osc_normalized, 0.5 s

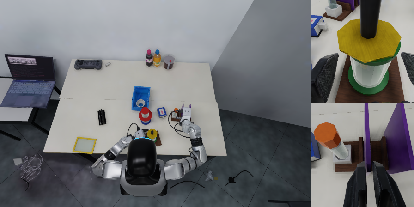R 359 -247 100, 70 -5 -72, -7 -100 -1, 8. L 232 -27 71, 34 -88 -34, -93 -36 1, 78. Camera -102 -35 1129, 48 -2 -88, 0 -100 2

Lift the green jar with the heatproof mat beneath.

[0.004, -0.008, 0.011, -0.001, -0.011, -0.013, 0.43, 0.009, -0.030, -0.014, 0.008, 0.010, -0.009, 0.73]
